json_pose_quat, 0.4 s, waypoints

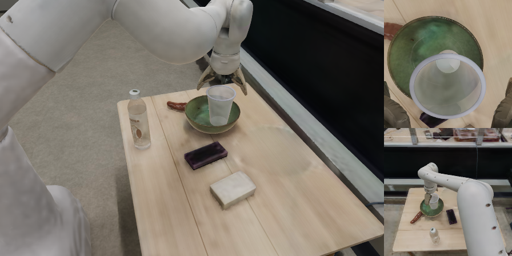R 687 107 132, 0 1 -100, 89 -46 -1, 149. Camera 334 -622 621, 25 74 -62, 95 -32 0
{"arm": {"position": [0.687, 0.107, 0.132], "rotation": [0.004, -0.855, -0.519, -0.001], "gripper": 0.149}}

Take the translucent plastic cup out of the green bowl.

{"arm": {"position": [0.687, 0.105, 0.115], "rotation": [0.003, -0.856, -0.517, 0.002], "gripper": 0.150}}
